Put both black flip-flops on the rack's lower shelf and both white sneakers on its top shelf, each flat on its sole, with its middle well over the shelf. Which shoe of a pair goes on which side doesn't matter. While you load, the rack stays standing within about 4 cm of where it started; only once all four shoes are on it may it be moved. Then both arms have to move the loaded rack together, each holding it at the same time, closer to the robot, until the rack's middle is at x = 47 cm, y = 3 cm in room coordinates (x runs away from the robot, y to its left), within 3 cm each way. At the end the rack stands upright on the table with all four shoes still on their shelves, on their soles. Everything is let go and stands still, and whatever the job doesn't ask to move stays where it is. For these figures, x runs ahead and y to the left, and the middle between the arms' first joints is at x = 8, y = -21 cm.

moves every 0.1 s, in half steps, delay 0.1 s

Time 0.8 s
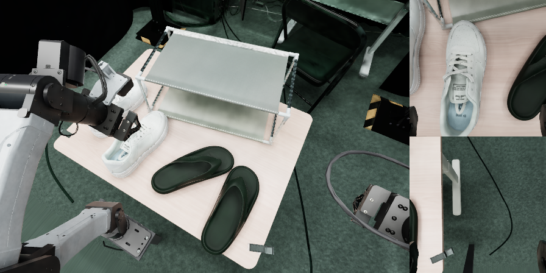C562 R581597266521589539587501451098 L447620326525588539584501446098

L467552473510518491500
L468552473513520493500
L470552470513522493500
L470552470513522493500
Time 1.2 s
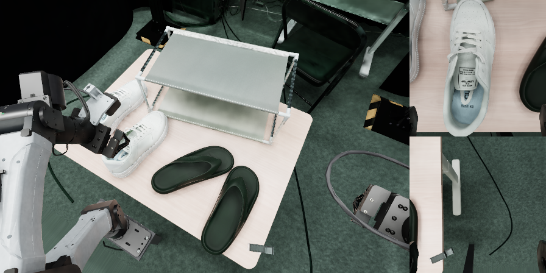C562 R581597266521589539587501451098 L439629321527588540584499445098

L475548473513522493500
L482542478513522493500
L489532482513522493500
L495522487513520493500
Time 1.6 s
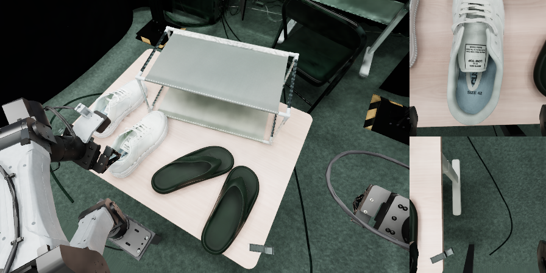C562 R581597266521589539587501451098 L431639316529586541582499442098

L500518490511518493500
L504516491509516494500
L504512493508514492500
L506510492506510490500
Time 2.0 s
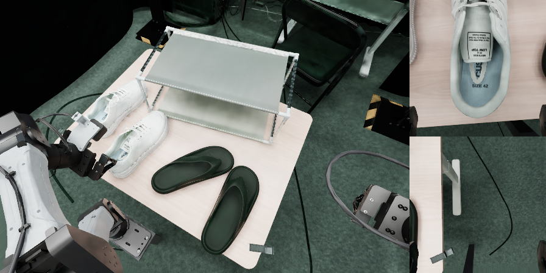C562 R581597266521589539587501451098 L429642315531586541579501439098

L507508494506510490500
L509508494506508490500
L509508494506508490500
L511506493506506490500
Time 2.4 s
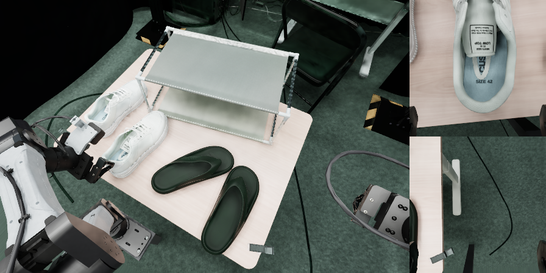C562 R581597266521589539587501451098 L427644314531585542578502437098

L516502496504506491500
L518498498504504491500
L518496500503504489500
L518496500503504489500
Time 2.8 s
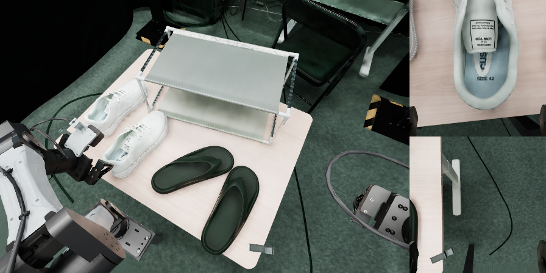C562 R581597266521589539587501451098 L426645314531585542577503437098

L518496500503504489500
L518496498501502489500
L513498495500500492500
L509498496499500494500
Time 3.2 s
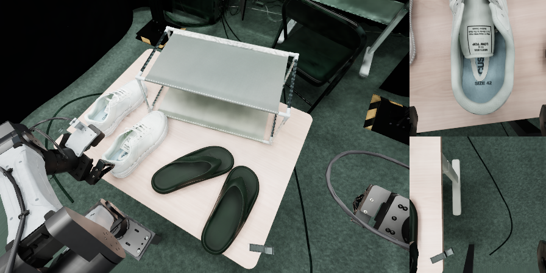C562 R581597266521589539587501451098 L428644314535583543576501436098

L505500497
hold
hold
hold
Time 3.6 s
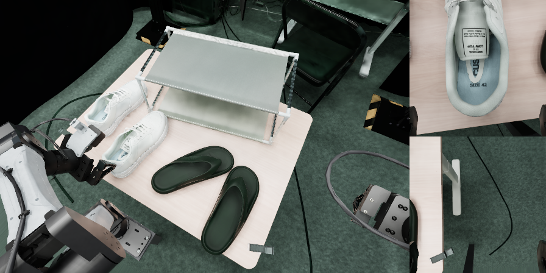C562 R581597266521589539587501451098 L429644314536583543577500436098

hold
L510516514
L520532530500496500500
L524548539
L513550544503490505500
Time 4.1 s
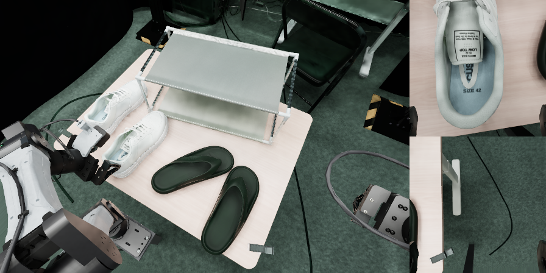C562 R581597266521589539587501451098 L434649315540583540574496433098

L496548542506488509500
L484548537507488511500
L480546534507488511500
L486556526502492510500
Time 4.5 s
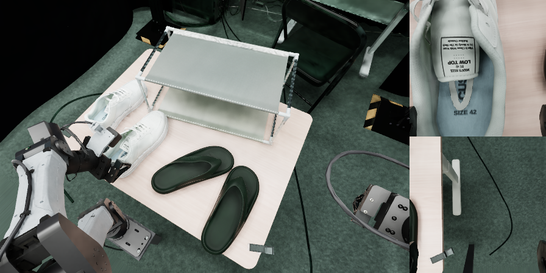C562 R581597266521589539587501451098 L436656319539582543576497436098

L486540520502494510500
L484516518504494509500
L482500517505494511500
L483500515504496509500
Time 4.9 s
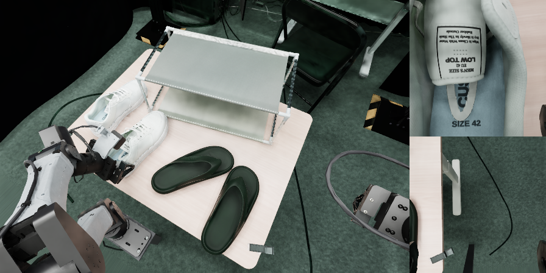C562 R581597266521589539587501451098 L436661320539582542577496437098

L484500512502496510500
L486500510502496508500
L489500507502496508460
L493500504501498506460
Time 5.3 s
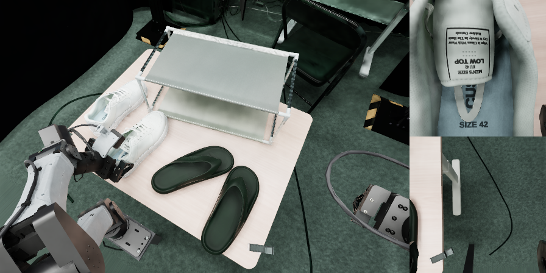C562 R581597266521589539587501451098 L435662321536583543578498438079

L497500503501500504460
L497500503500500502460
L497500503500500502460
L497500503500500502460
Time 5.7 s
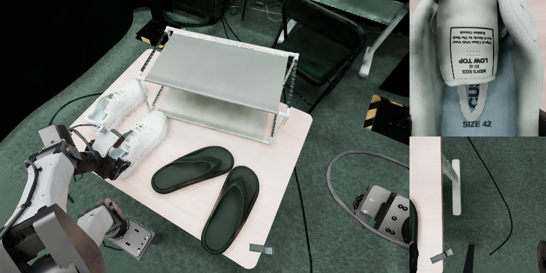C562 R581597266521589539587501451098 L435662321536583543578499438078

L497486503
L497472503
L497448503
L497424503
L499416504
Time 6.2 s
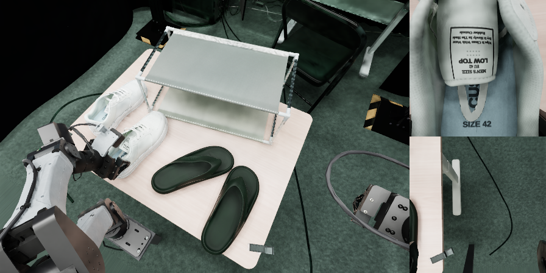C562 R581597266521589539587501451098 L433658320532586540579499439078

L506414509507502496490
L510436508508502492490
L514454507508504492490
L515466509510504491490
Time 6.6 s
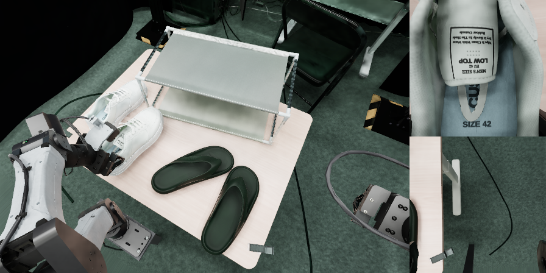C562 R581597266521589539587501451098 L433652320531587539579499439078

L511466512513504493490
L510464516515504492490
L509464518515504492490
L509466518515504492490
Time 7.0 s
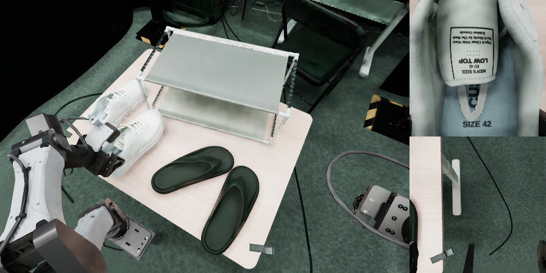C562 R581597266521589539587501451098 L433651320531587539579499439078

L512474516513504493490
L513484511510504491490
L510490506507504494490
L507496504503502495490
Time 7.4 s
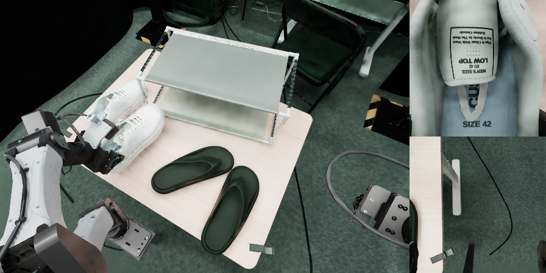C562 R581597266521589539587501451098 L434648321534584542578499438078

L503498503
hold
hold
hold
